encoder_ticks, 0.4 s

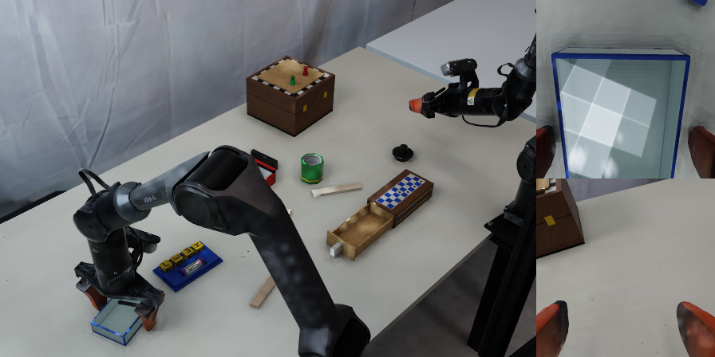R joints -30 94 -15 -31 -49 23, 322 -388 106, 89 -8 -45, -19 -96 -20, 71. L joints 25 123 -77 0 52 88, 365 412 19, -2 0 -100, -94 -34 2, 92. Camera -301 715 870, 56 -54 -63, -70 -72 0
1705,3119,1882,1700,1493,2307,71,2337,3445,1170,2045,2640,3046,92

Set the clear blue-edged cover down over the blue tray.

1705,3119,1882,1700,1493,2307,71,2338,3444,1171,2038,2636,3051,62
